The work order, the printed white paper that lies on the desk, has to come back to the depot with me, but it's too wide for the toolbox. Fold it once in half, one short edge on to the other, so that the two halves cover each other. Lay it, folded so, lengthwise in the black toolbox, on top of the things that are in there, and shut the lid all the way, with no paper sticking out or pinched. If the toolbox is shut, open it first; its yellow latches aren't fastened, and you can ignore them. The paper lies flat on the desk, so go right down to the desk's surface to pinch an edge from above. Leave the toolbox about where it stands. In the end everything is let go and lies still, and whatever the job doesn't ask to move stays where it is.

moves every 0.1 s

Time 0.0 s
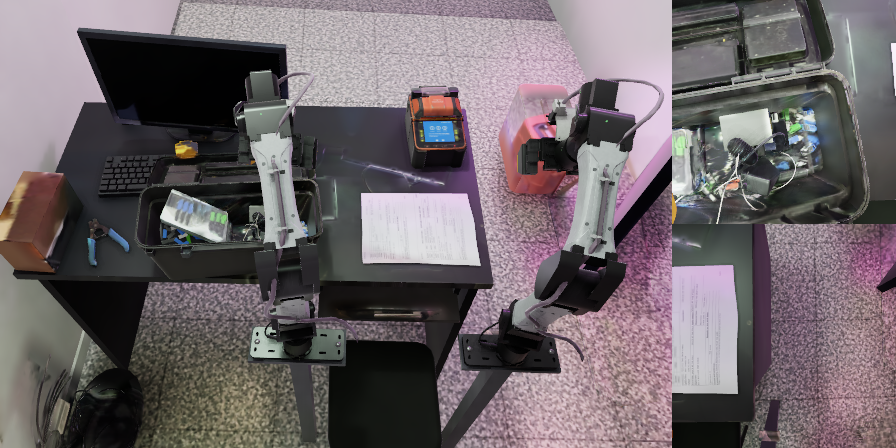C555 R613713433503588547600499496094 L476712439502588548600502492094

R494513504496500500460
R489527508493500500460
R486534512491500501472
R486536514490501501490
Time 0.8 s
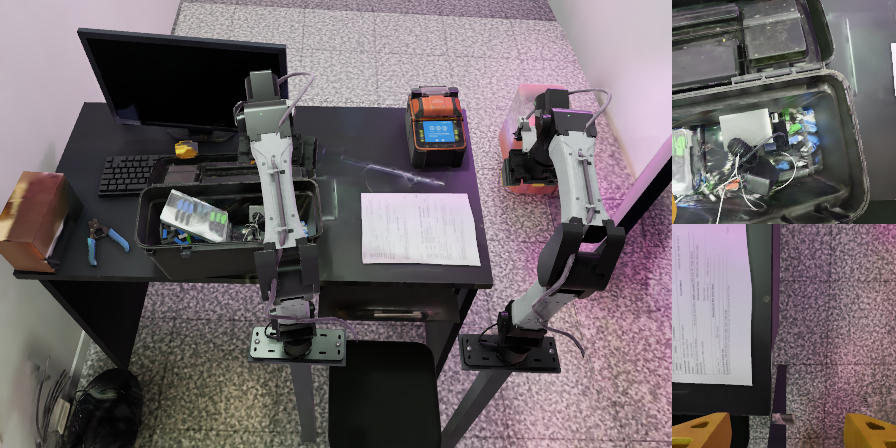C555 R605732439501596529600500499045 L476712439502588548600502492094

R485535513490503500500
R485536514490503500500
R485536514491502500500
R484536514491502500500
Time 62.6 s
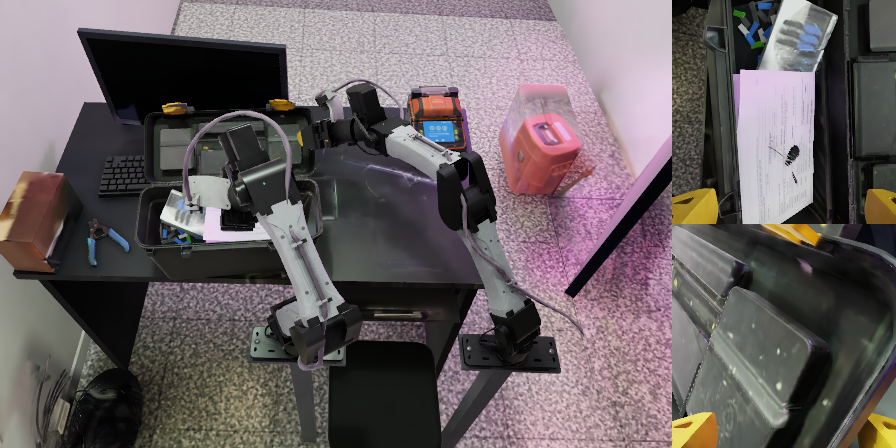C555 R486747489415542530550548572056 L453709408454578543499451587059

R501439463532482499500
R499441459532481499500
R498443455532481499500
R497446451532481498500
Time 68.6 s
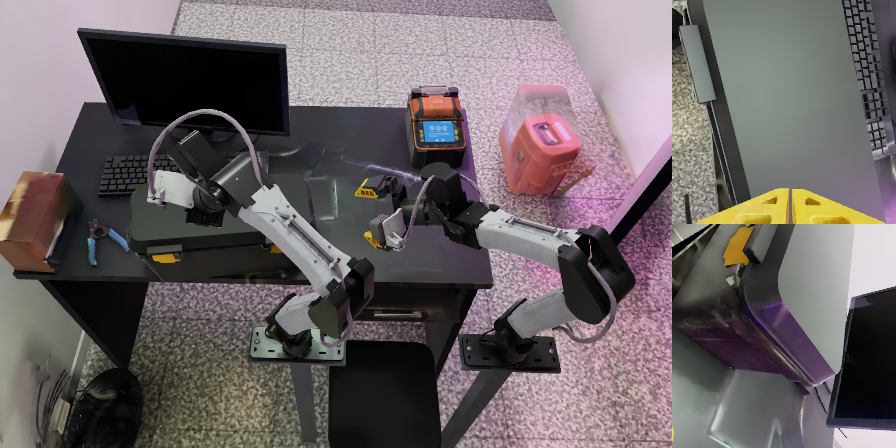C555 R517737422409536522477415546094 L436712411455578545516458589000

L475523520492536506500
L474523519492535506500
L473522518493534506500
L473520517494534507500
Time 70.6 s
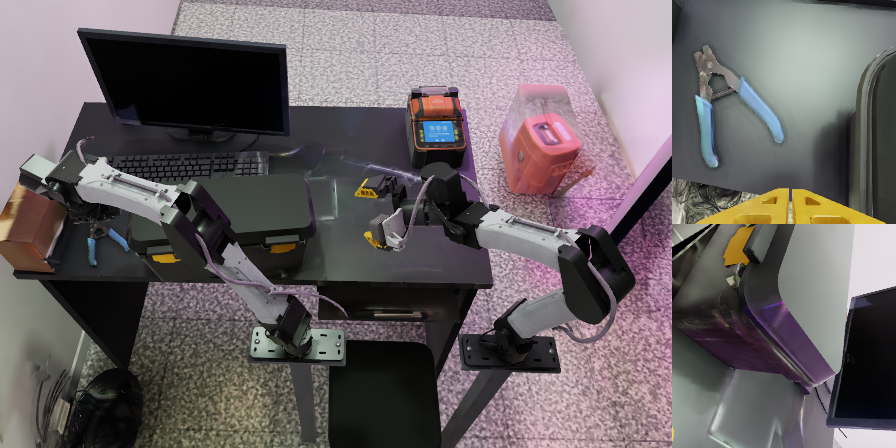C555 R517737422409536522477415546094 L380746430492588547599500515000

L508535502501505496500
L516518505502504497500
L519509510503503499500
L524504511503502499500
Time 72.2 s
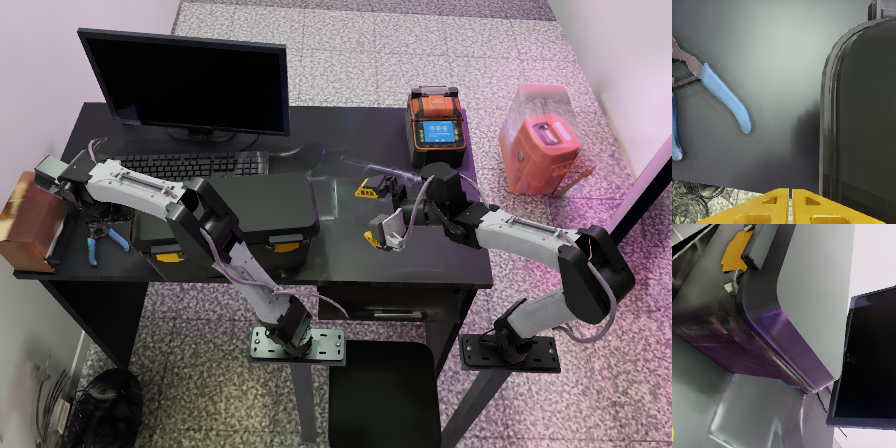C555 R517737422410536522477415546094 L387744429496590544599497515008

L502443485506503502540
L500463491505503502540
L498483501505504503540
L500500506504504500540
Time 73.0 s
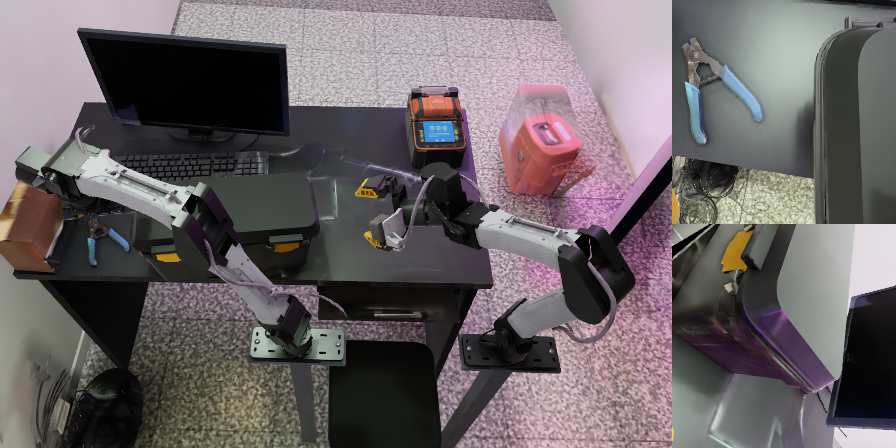C555 R517737422410536522477415546094 L387733425495588547599498513092

L502499503
L501499502
hold
hold
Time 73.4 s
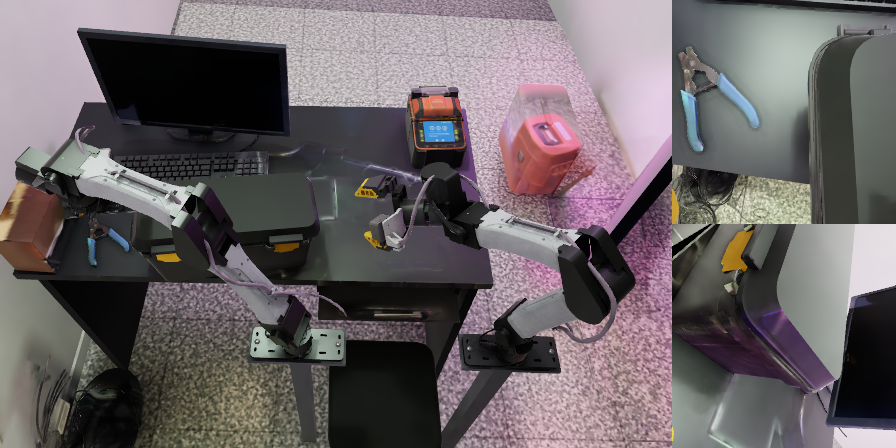C555 R517737422410536522477415546094 L387733426497587549599497512092

hold
hold
hold
hold
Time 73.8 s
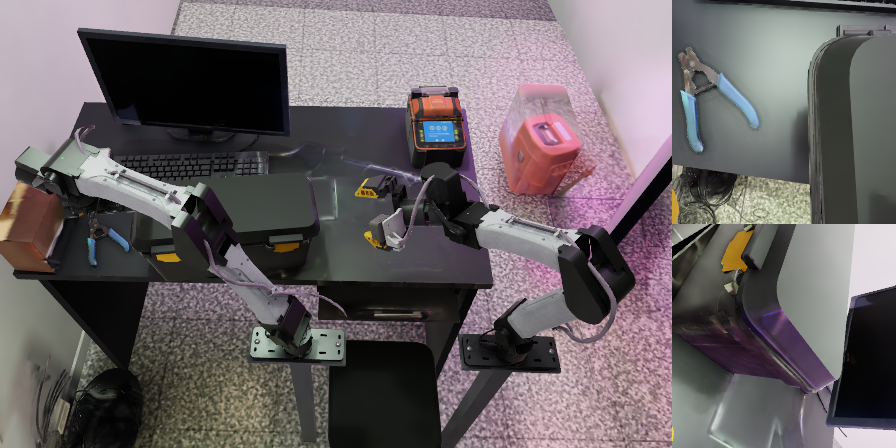C555 R517737422410536522477415546094 L387732426497587549599497512092

hold
hold
hold
hold
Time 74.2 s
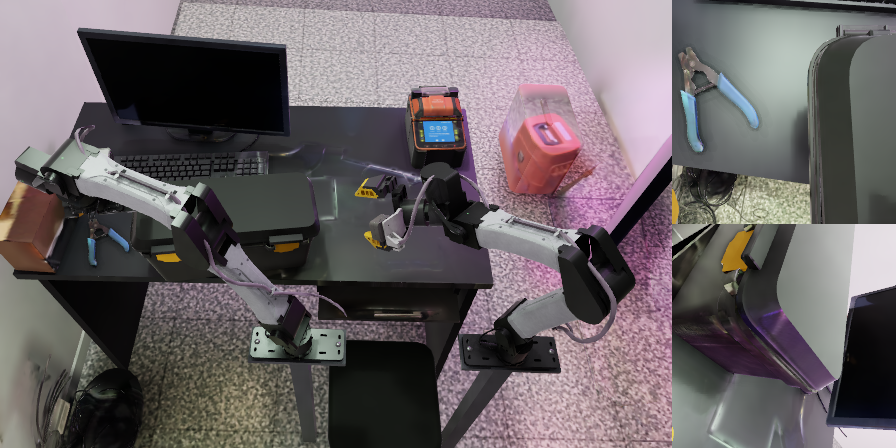C555 R517737422410536522477415546094 L387732426497587549599497512092

hold
hold
hold
hold
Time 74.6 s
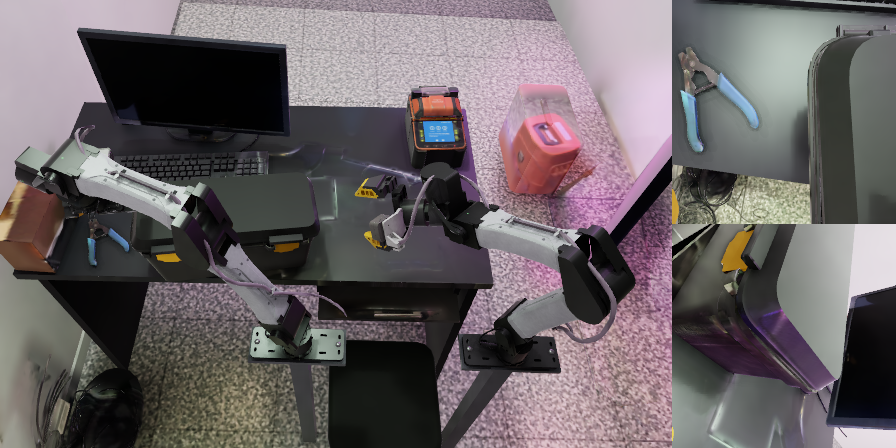C555 R517737422410536522477415546094 L387732426497587549599497512092

done
